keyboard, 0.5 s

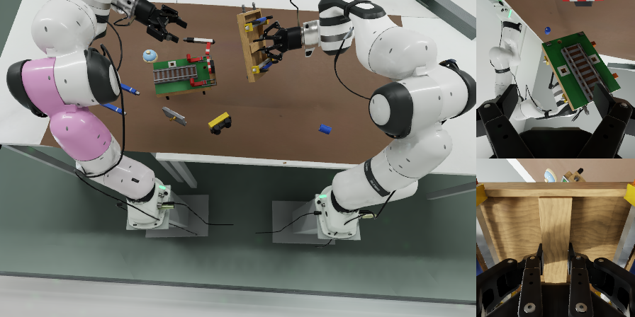R 81 822 706, -96 28 1, 20 72 -67, 29. L -189 768 708, 88 36 -30, 23 23 94, 87. Camera 1042, 1 95 30, 100 -1 0

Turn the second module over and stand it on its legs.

R> a19 r36 w19 i8 q7 j14 x29 L> d59 r2 w23 k12 q9 l12
